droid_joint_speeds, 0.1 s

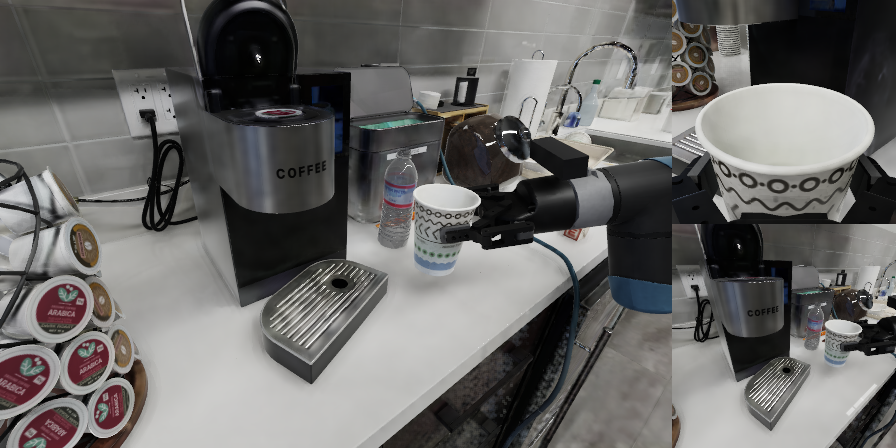R joints -186 -59 125 -223 -37 -19, 585 275 142, 63 74 -23, 76 -65 0, 76. Camera 333 630 357, 72 -50 -48, -56 -83 1

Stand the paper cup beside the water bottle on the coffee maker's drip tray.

[0.70, 0.28, -0.59, 0.06, -0.94, 0.39, 0.11]
